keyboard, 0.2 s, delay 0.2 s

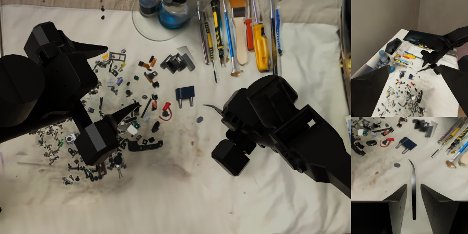R 111 1032 192, -43 85 32, 62 2 78, 23. L -82 740 194, 74 53 42, 49 0 -87, 86. Camera 1062, 0 98 19, 100 0 0

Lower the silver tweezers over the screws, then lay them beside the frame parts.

R> a1 f4 x1 L> a4 r8 s2 i1 l1
